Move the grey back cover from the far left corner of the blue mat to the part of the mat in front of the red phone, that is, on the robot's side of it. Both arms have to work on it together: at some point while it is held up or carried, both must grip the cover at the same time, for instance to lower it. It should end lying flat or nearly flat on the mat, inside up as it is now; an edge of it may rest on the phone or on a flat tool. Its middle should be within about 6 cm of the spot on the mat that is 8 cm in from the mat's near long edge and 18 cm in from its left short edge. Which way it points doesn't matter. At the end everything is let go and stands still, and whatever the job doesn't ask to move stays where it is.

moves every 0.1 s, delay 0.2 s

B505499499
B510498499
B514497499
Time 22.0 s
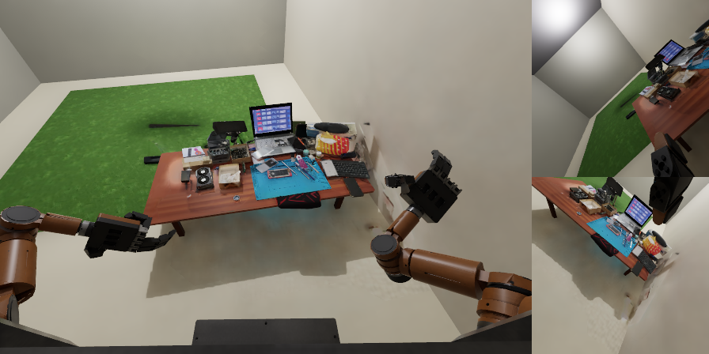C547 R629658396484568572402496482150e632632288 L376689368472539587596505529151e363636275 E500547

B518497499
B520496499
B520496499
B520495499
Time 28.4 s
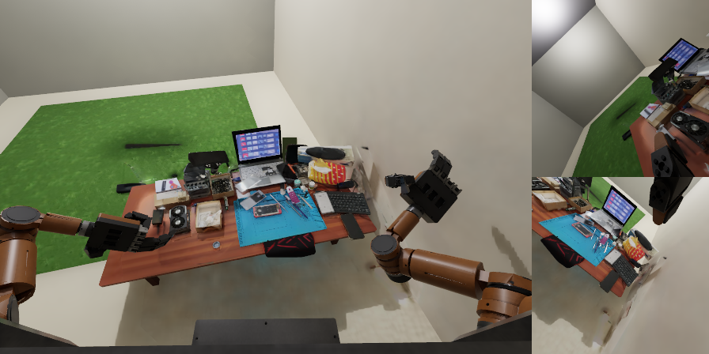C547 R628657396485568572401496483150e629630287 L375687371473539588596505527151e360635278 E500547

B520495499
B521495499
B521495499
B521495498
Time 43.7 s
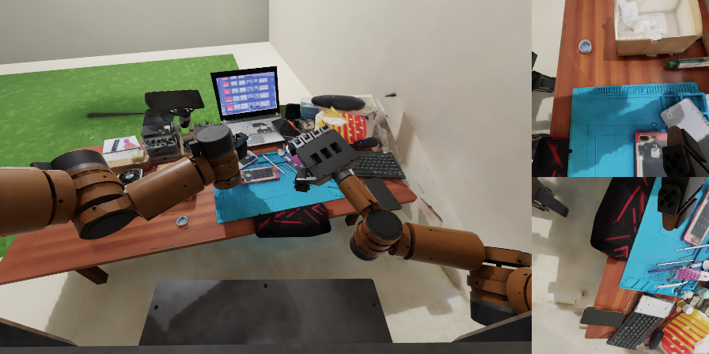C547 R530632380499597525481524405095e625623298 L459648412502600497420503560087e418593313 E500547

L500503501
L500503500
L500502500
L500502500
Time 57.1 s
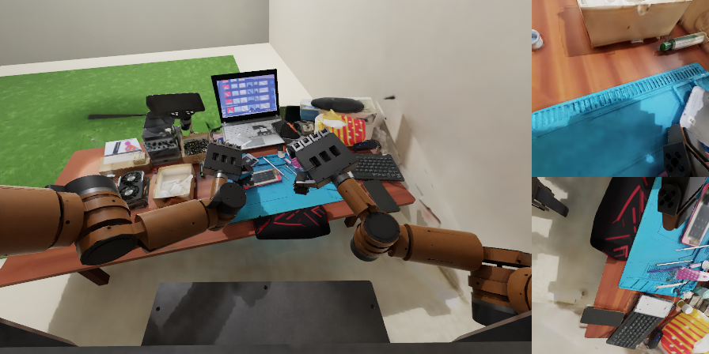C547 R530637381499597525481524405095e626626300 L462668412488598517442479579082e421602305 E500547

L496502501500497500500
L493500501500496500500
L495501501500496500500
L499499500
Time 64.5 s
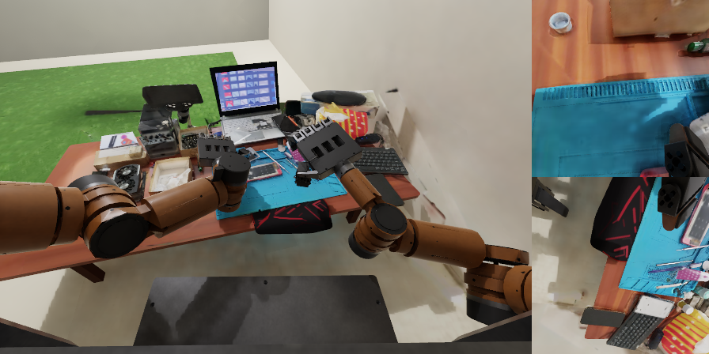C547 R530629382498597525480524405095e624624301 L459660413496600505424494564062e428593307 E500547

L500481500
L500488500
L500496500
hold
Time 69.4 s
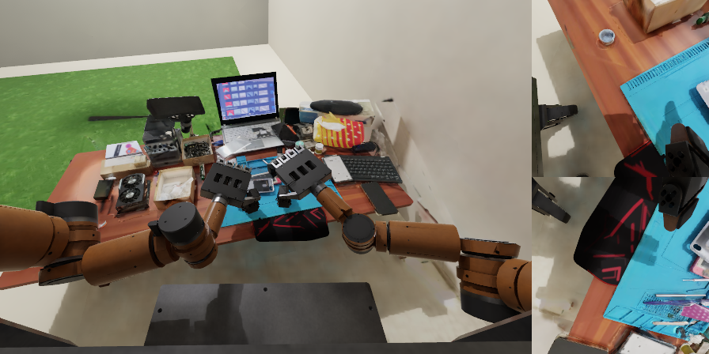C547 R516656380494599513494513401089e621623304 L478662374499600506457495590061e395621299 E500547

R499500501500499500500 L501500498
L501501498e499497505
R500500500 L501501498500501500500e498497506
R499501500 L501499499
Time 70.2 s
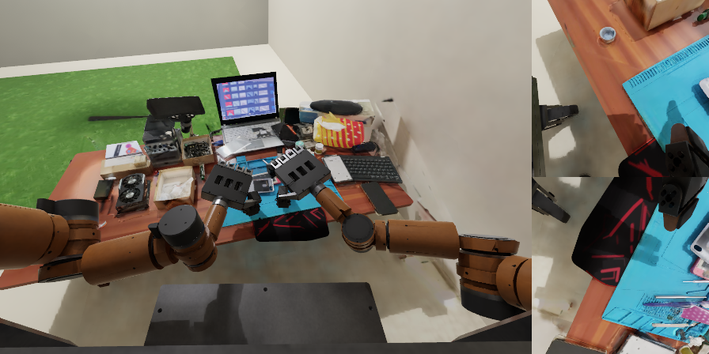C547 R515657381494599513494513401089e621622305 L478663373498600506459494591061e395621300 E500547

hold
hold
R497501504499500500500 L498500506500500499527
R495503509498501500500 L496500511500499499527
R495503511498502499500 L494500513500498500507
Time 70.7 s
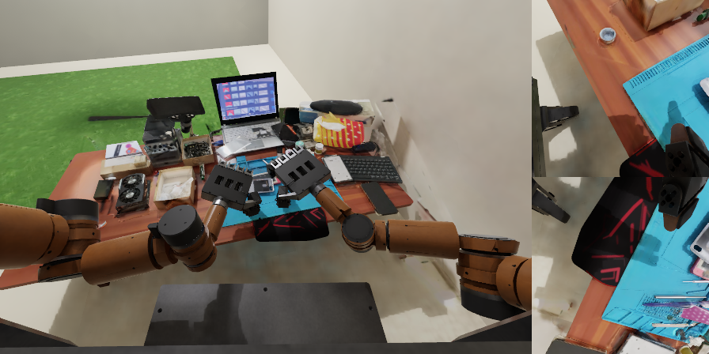C547 R515657381494599512494512401089e620622305 L478663374499600506459495591080e395621301 E500547

R496501507 L496500509
R496500507499501500500 L496501508
R495502510498502499500 L495502511
R494503511 L495502513499499500500
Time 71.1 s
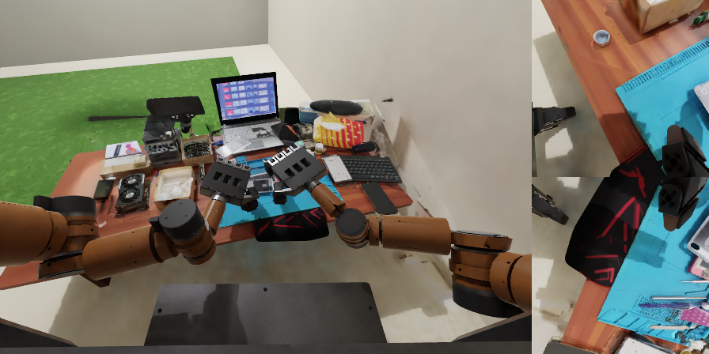C547 R513659385495599510492510401089e616620307 L476664378499600505458495590088e394620303 E500547

R494502511499501500500 L495502512
R496502509 L496501510
R495501508499501499500 L496501509500499500500
R496501508499502499500 L496502509
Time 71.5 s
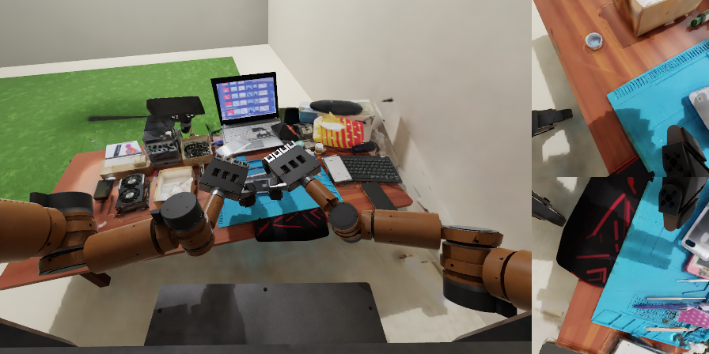C547 R510660390496600508490508401089e611618309 L474665383499600505457496590088e393619304 E500547

R496501507499501500500 L497502508499499500500
R497502506499501499500e494491508 L497502507
R497501506e494491508 L497501507
R497500505499500499500 L497501506
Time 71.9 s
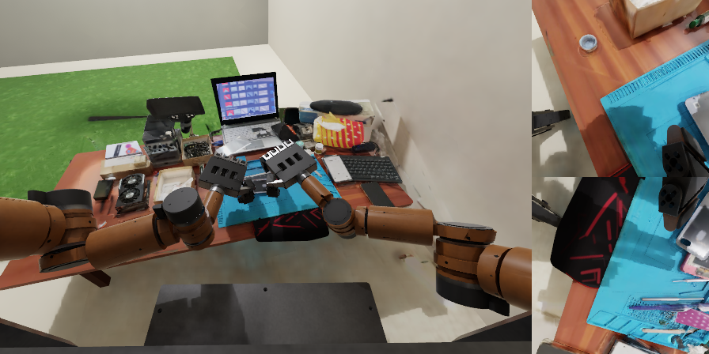C547 R509661393497600506488506401089e607616310 L473666387499600504456496590088e393618306 E500547

R498500504 L498501505
R498500505 L498501505500499499500
R498501504500501500500 L498501504
R498500503 L499501503
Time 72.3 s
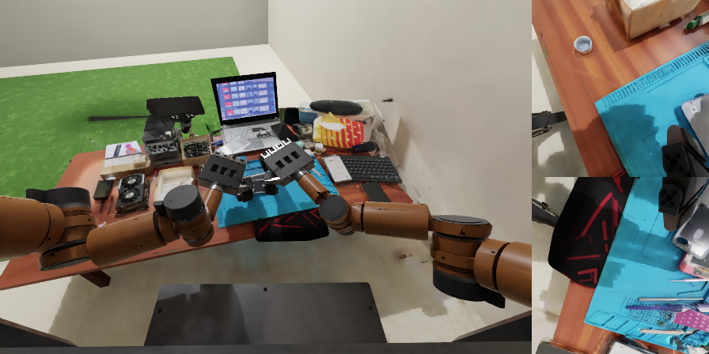C547 R508662395498600505488505401089e605614312 L472666389500600504455497589088e393618306 E500547

R498500502 L499501503
R499500503 L498500503
R499500503499501500500 L498500503e500496505
R499500502e497493505 L499501503
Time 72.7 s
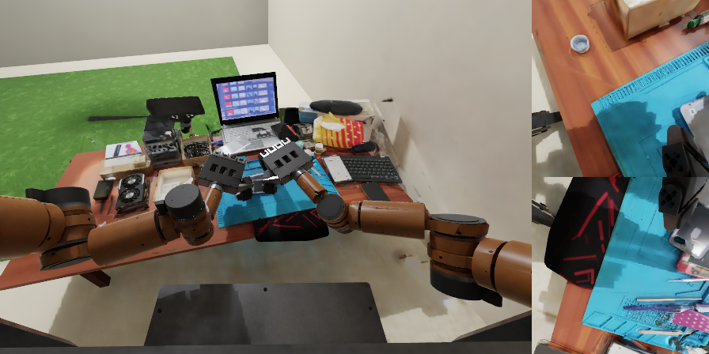C547 R507662396498600505487505401089e603613312 L471667390500600504455497589088e393617307 E500547

R499500502e499493506 L499500503
R500500503 L499500502
R499500502 L499500502
R499500501 L499500502
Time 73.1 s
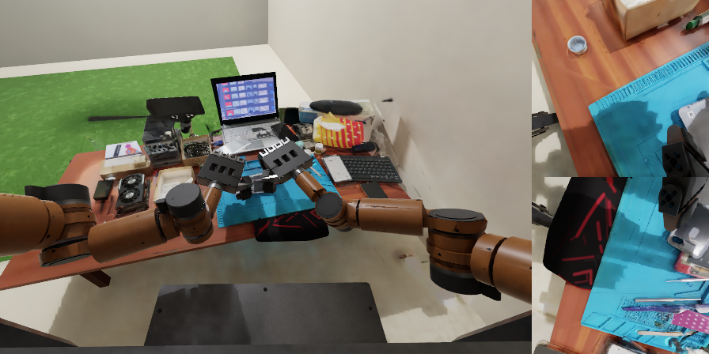C547 R506662397498600504486504401089e602611314 L471668391500600504455497589088e393617308 E500547

R499500501499500499500 L499501502499499500500
R499500502 L499501502
R499500502 L500500502
R499500502 L500500502
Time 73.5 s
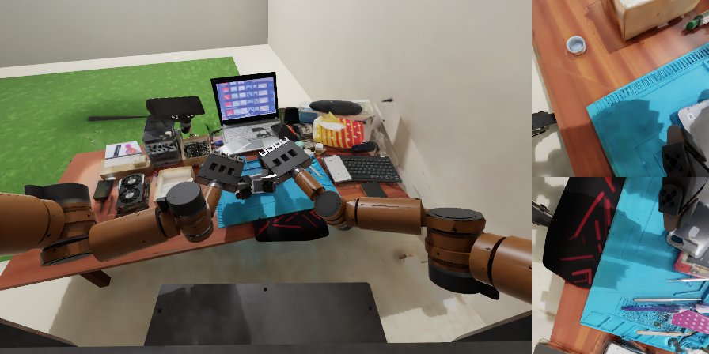C547 R506663398499600503486503401089e601611314 L470668392500600503454497589088e393616308 E500547

R499500502 L499500502
R499500502500501500500 L499500502
L499500502
Re499495504
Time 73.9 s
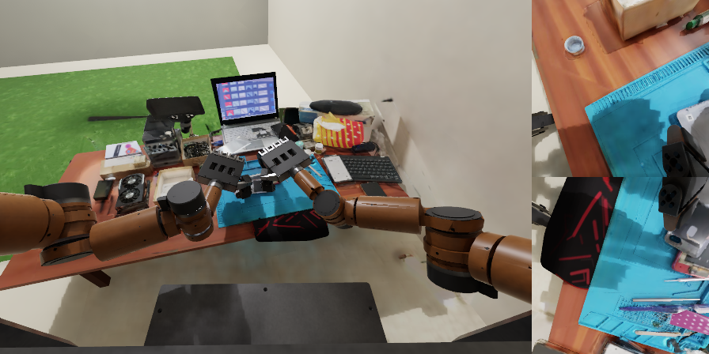C547 R506663399499600504486503401089e600610314 L470668393500600503454498589088e393616308 E500547

Re500495505
hold
hold
hold
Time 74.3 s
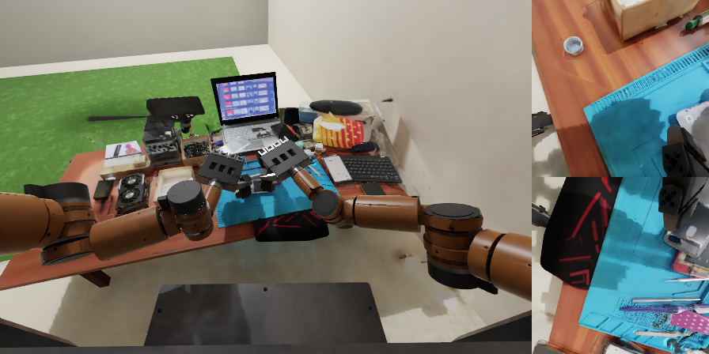C547 R506663399499600503485503401089e600609315 L470668393500600503454498589088e393616308 E500547

L499500500
L499501499500499500500
L499501499
L499501499
L498501499
L499502500500499500500
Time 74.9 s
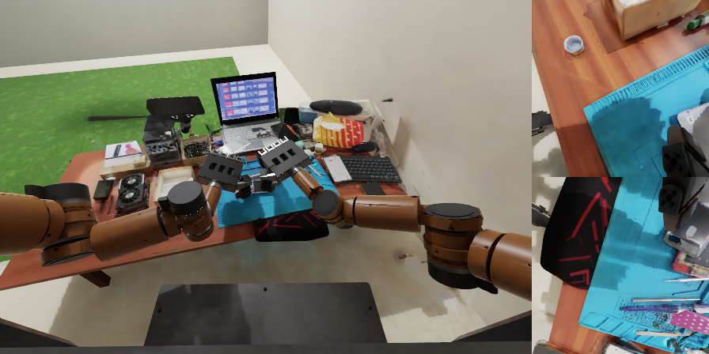C547 R506663399499600503485503401089e600609315 L469669393500600503453498588088e393616308 E500547

L500502500
L500501499
L499502499
L499502500
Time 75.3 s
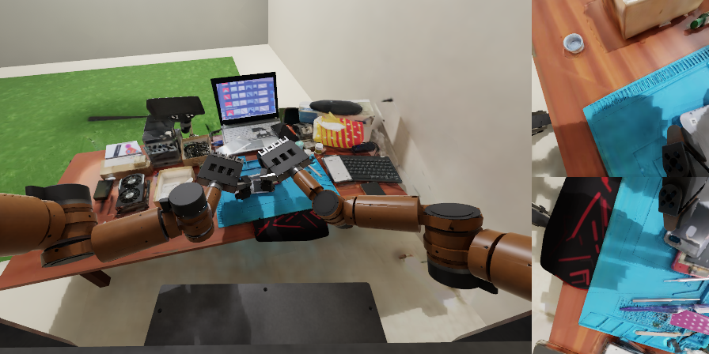C547 R506663399499600503485503401089e600609315 L469670393500600503453498588088e394617308 E500547

L500502500
hold
L500501499
L500502500
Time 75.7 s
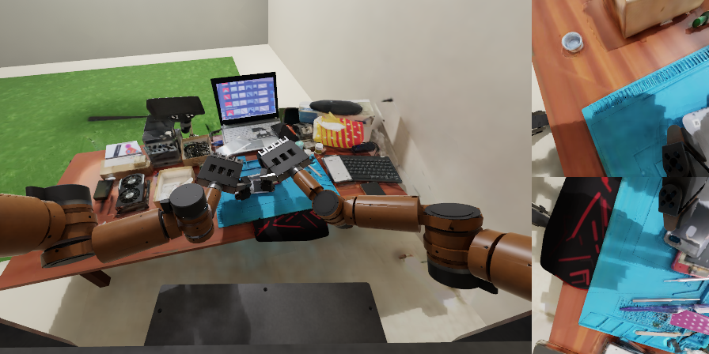C547 R506663399499600503485503401089e600609315 L469671393500600503453498588088e394617307 E500547

L500502500
L500501500
L500502500
hold
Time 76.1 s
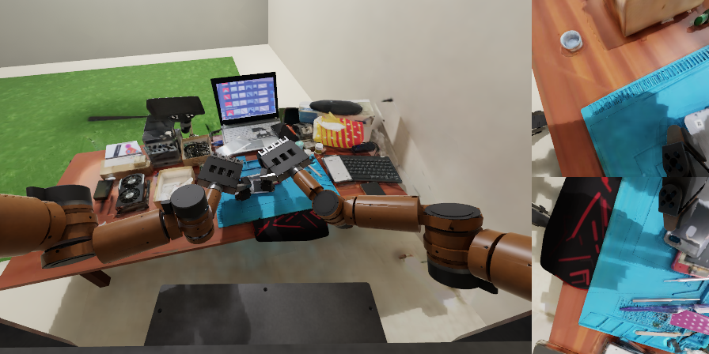C547 R506663399499600503485503401089e600609315 L469671393500600503453498588088e394617307 E500547

L500501499
L500501499
L500502500
L500502500
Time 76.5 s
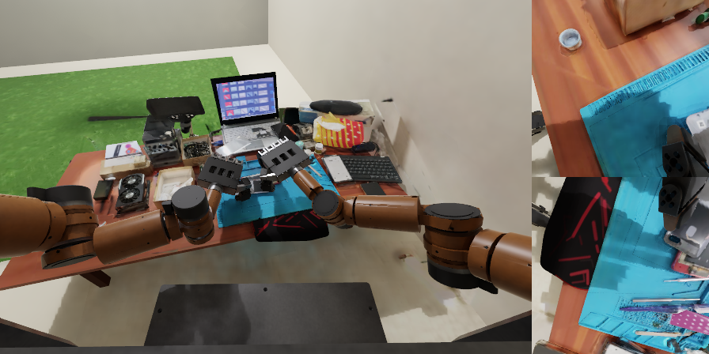C547 R506663399499600503485503401089e600609315 L469672393500600503452498588088e394617307 E500547

hold
L500501500
L500502500
hold
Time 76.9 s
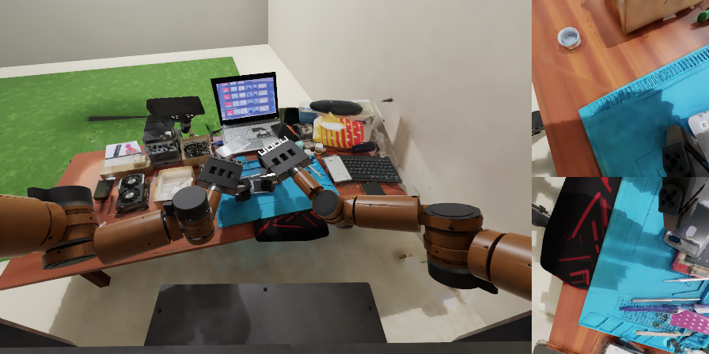C547 R506663399499600503485503401089e600609315 L469673393500600503453498588088e395617307 E500547

L500501500
L500502500
L500500500
L500500500
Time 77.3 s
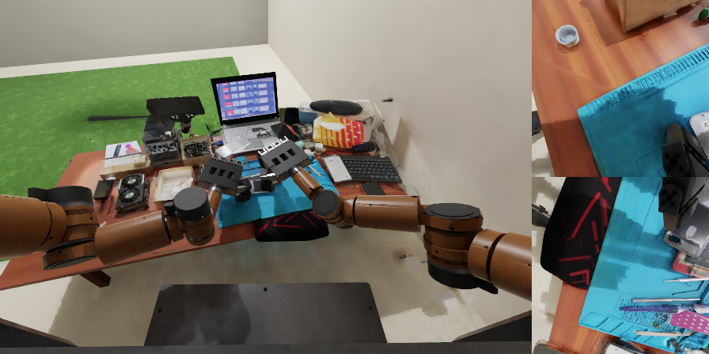C547 R506663399499600503485503401089e600609315 L469674393501600503453498588088e395617306 E500547

L500500500
L500498499
L500498498
hold
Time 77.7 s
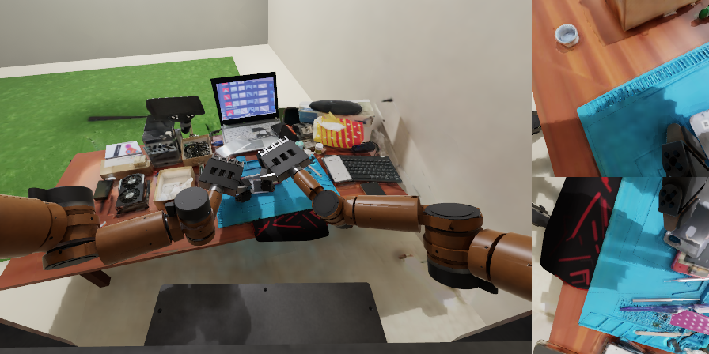C547 R506663399499600503485503401089e600609315 L469673393500600503453498588088e395617306 E500547

hold
hold
L499500500500500500495
L498500501500500500494
hold
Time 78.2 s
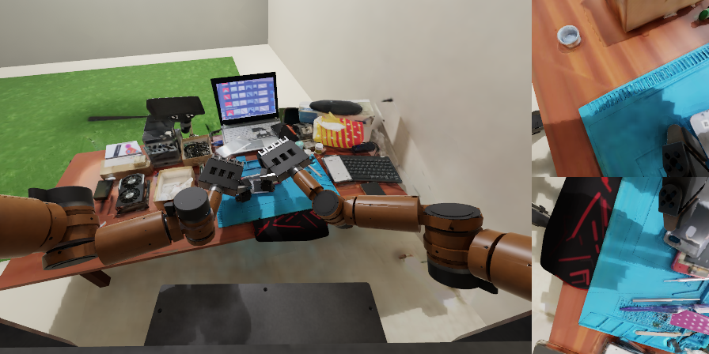C547 R506663399499600503485503401089e600609315 L469673392500600503453498588084e395617306 E500547

L499500501500500500494
L499500501500500500494
L500500501500500500494
L500500501500500500495
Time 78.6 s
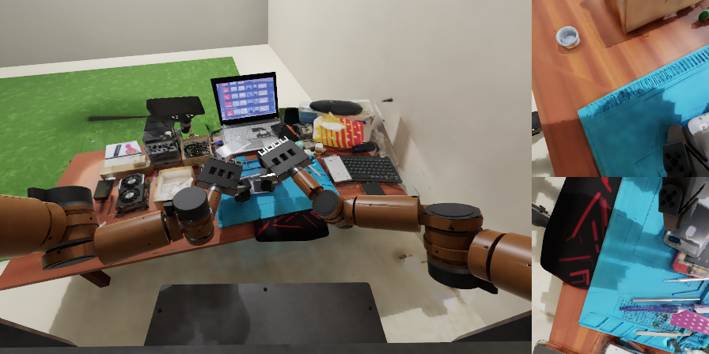C547 R506663399499600503485503401089e600609315 L469673393500600503453497588076e395617307 E500547

L500499500500500500493
L500499500500500500494
hold
hold
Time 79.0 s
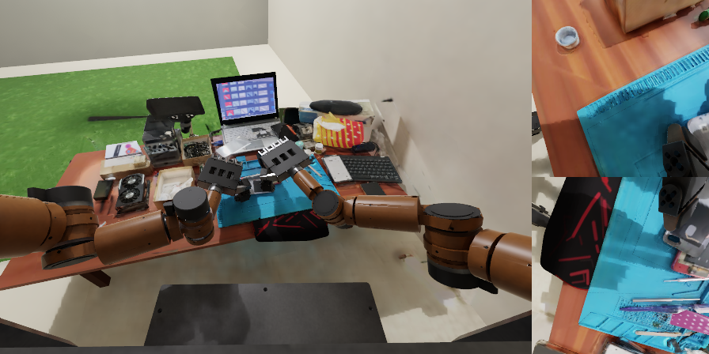C547 R506663399499600503485503401089e600609315 L469673393500600503453498588064e394617307 E500547

hold
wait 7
L500497500
L500494500
L500491500
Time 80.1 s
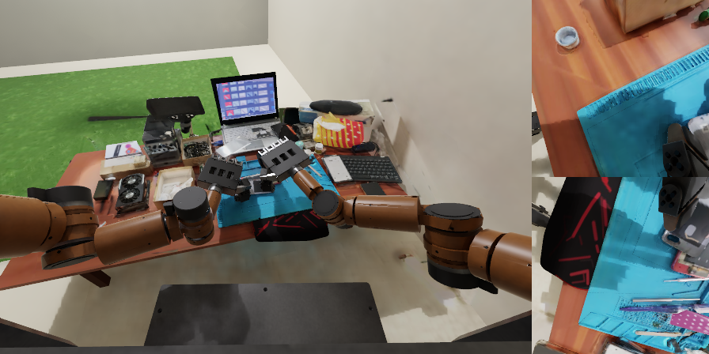C547 R506663399499600503485503401089e600609315 L469673393500600503453498588065e394617307 E500547

L500489500
L500493500
hold
hold
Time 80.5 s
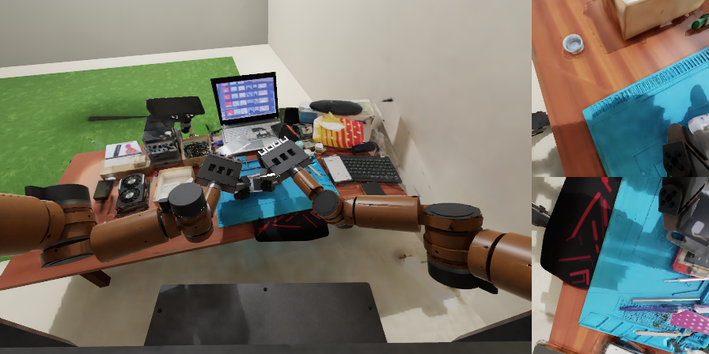C547 R506663399499600503485503401089e600609315 L469670393500600503453498588065e393617308 E500547

hold
R499502498
R499504496
R500504496501501501500
R500503497
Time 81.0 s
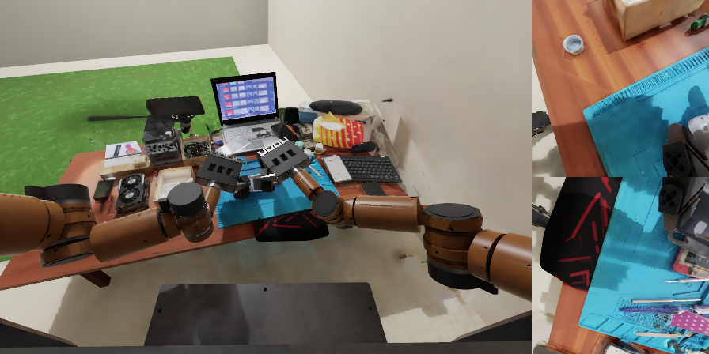C547 R505664398499600504485503401089e600609314 L469670393500600503453498588065e393617308 E500547

R499504498
R499504499
R500504499
R500504499
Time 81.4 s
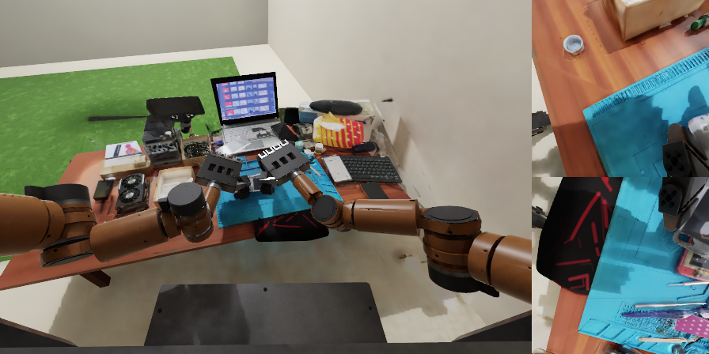C547 R505665397498600504484504401089e599610313 L469670393500600503453498588065e393617308 E500547

R500503499
R500502500
R500502500
R500502500
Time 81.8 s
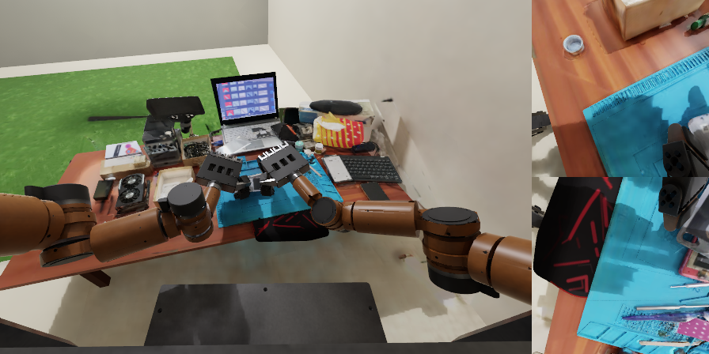C547 R505667397498600504484504401089e598610313 L469670393500600503453498588065e393617308 E500547

R500502500e499496503
R500502500e499495504
R500502501
hold
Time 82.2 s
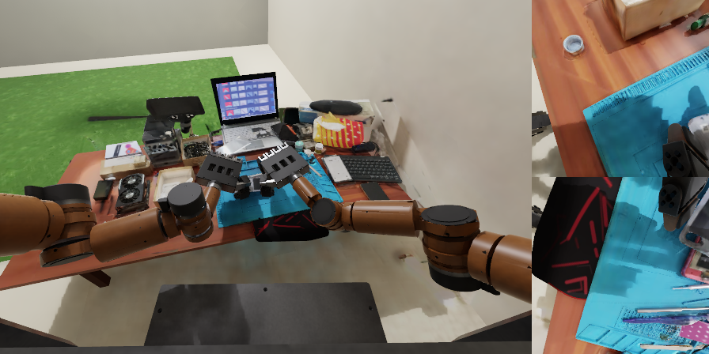C547 R505668397498600504484504401089e598610313 L469670393500600503453498588065e393617308 E500547

R500501500
R500502500
R499502500
R499502500
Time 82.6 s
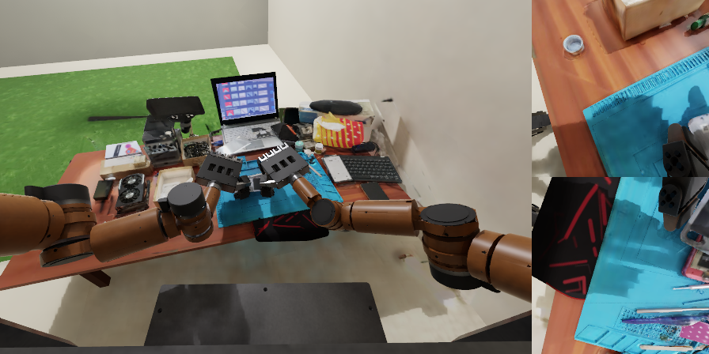C547 R505669397498600504484504401089e597609313 L469670393500600503453498588065e393617308 E500547

R500502500
hold
hold
hold
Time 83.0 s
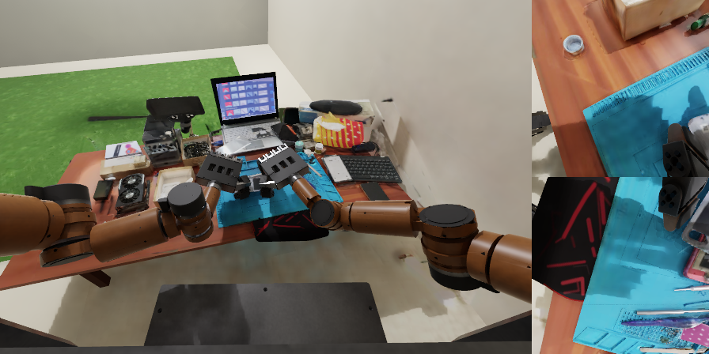C547 R505670397498600504484504401089e597609313 L469670393500600503453498588065e393617308 E500547

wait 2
R500499500501500500494
R500498500501500500494
R500499500500500500494
R500500501499500500495
R500500501498500500493
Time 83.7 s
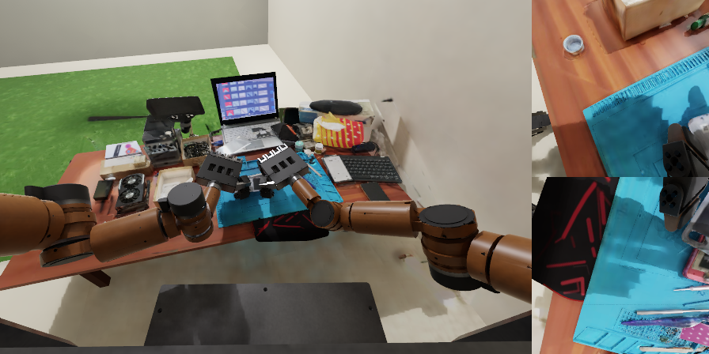C547 R505670397498600505485505401078e597609313 L469670393500600503453498588065e393617308 E500547

R500500501498500500493
hold
hold
hold
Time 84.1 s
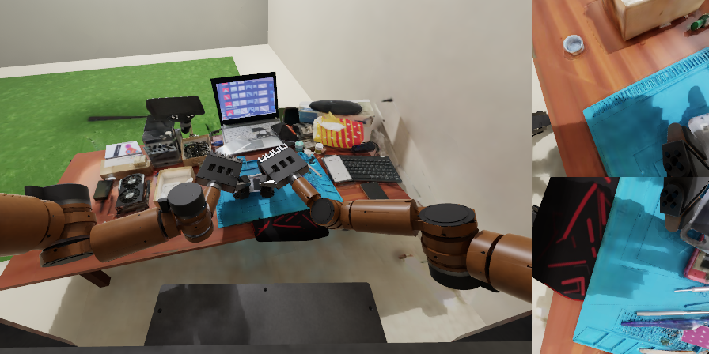C547 R505670398498600503485502401071e597609313 L468670393500600503453498588065e393617308 E500547

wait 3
R501495498 L502496498
R502490495 L503491496
R504490490 L504489491
R506490487 L506490487
R506494487 L506494487
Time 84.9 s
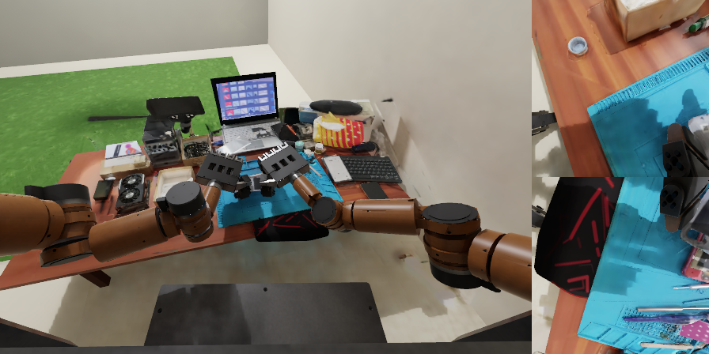C547 R506666395498600503485503401071e600610314 L470666391500600503452497588065e393617308 E500547

R506497488 L506496488
R506497488 L506497488
R503498492 L504498492
R503500492 L504499492
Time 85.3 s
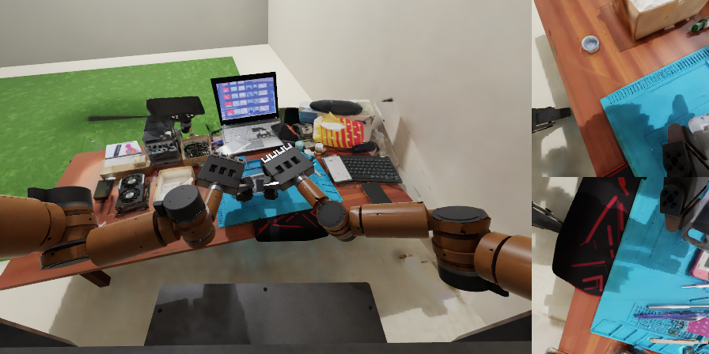C547 R509664390498600503485503401071e606612314 L472664385500600503452498588065e394618306 E500547

R505500489 L505500489
R505501489 L505501489
R504501492 L504500492
R503502493 L504501493
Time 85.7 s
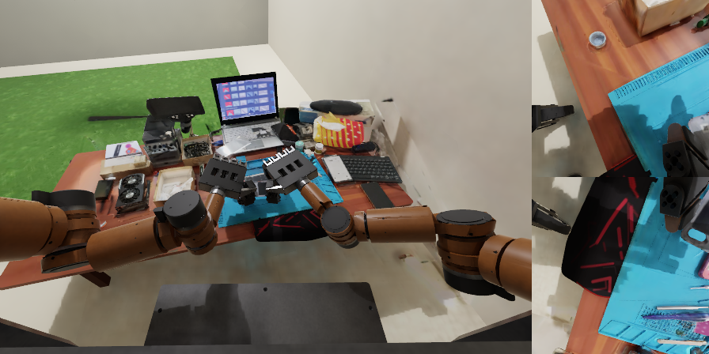C547 R511664386498600503485502401071e609614313 L474664381500600503453497588065e395618304 E500547

R503503493 L504503492
R503503493 L503503493
R503502493e504499502 L503502494
R503502494e503499502 L503502494
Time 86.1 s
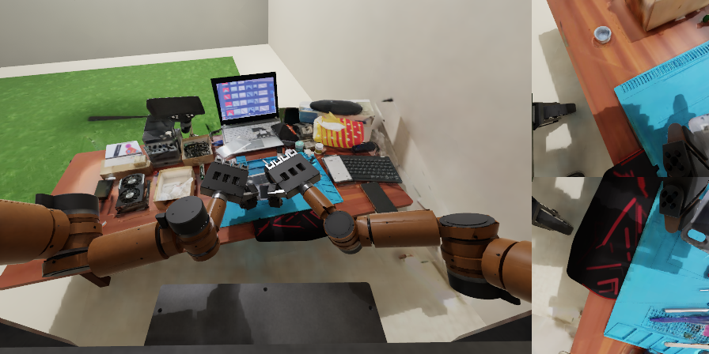C547 R512665383498600503485502401071e611615312 L476665378500600503453498588065e397619302 E500547

R502502496 L502502496
R501503497 L501503497e501497503
R501503497 L501503497e501497504
R501503497 L502502498
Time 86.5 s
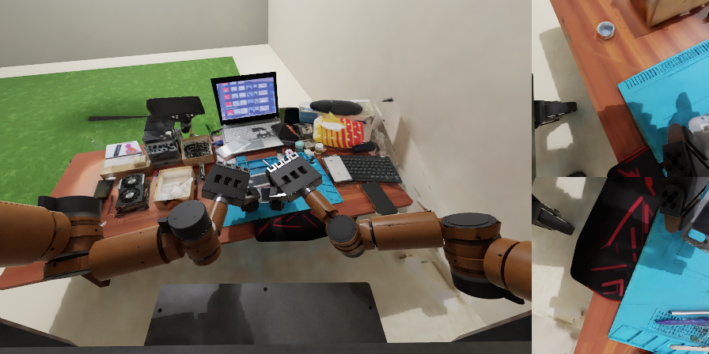C547 R513667381498600503485502401071e612615312 L476667376500600503452498588065e398619301 E500547

R501503497 L501502498
R501502498 L501502497
R501502498 L501503498
R501502498 L501502498
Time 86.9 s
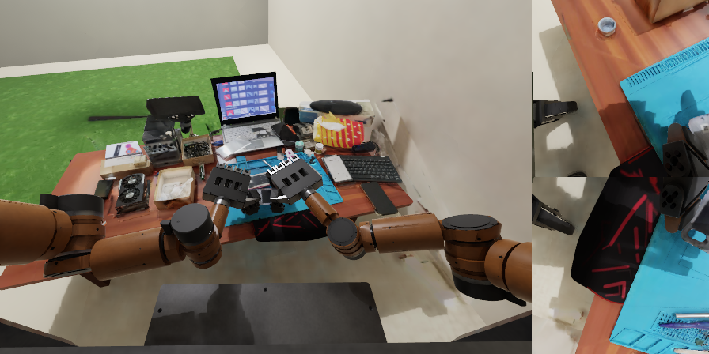C547 R513668380498600503485502401071e613616312 L477668375500600503453497588065e398619302 E500547

R501502498 L501501498
L501501499
R500501499 L500502499
R500502499 L500502499
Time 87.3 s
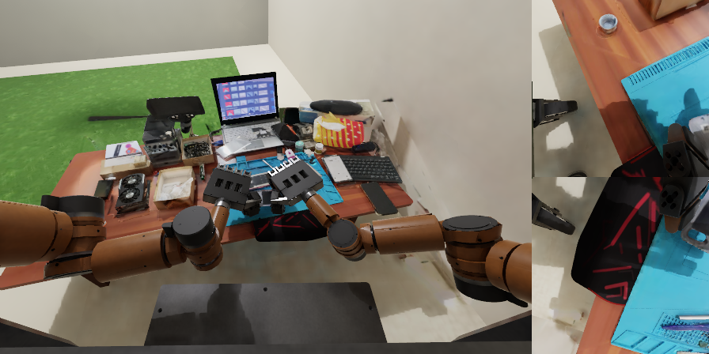C547 R514669379498600503485502401071e613616311 L477669375500600503453498588065e399619301 E500547

R500502499 L500502500e500497504
R500502500 L500502500e500496505
R500502500 L500501500
R500502499 L500501500
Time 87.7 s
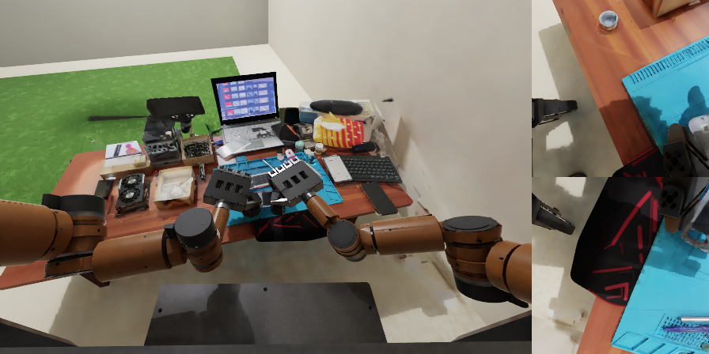C547 R514670379498600503484502401071e613617311 L477670374500600503453498588065e399618302 E500547

R500502499 L500502500
R500502499 L500502499
R500502499 L500502499
R500502500
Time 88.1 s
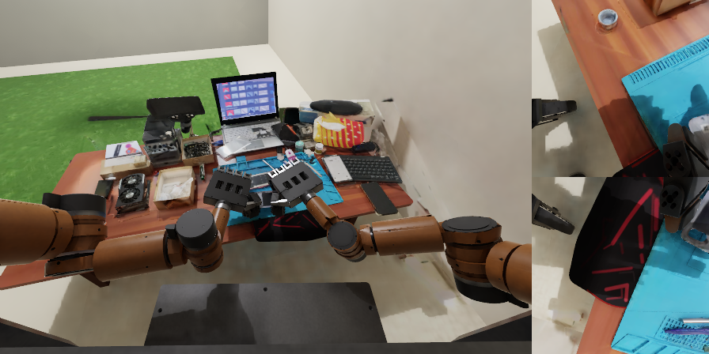C547 R514671379498600503485502401071e613617311 L477671374500600503453498588065e399618302 E500547

hold
hold
hold
hold
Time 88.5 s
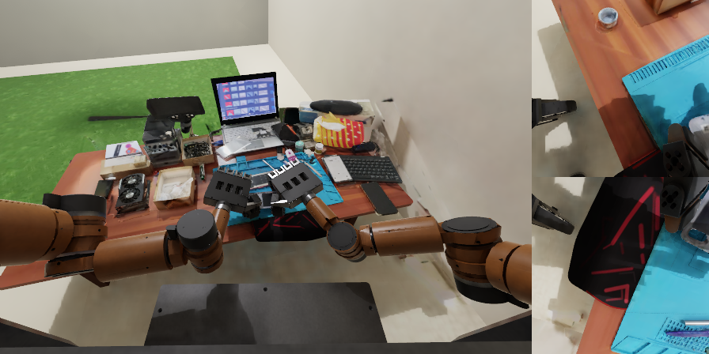C547 R514671379498600503485502401071e613617311 L477671374500600503453498588065e399618302 E500547

R500499499500500500524
R500499498500500500524
R500500498500500500506
R500500498
R503495499 L500501500
R507489500 L501502500
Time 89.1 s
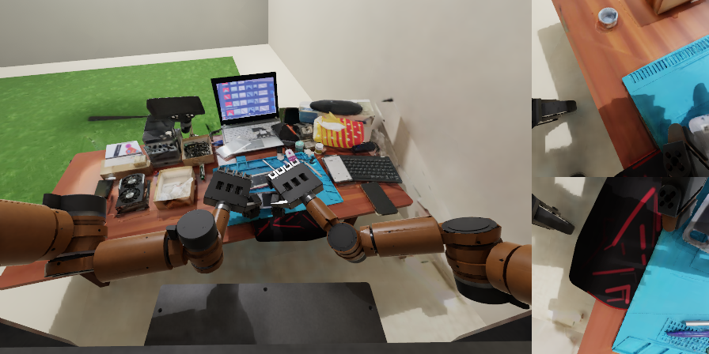C547 R514671378498600503485502401094e614617311 L477671374500600503453498588065e399618301 E500547

R508488501 L501501500500500501500
R504493501 L500500500
R505493501 L500500500
R507489501 L500501500500500501500
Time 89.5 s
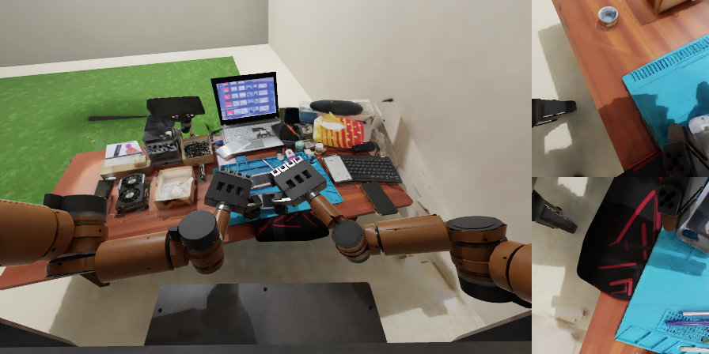C547 R516667378498600503485502401094e617617312 L478672374499600503453497588065e400618301 E500547

R508489500
R507490500 L500500500e502496505
R506491501 L500501501500500501500e502495505
R506491501
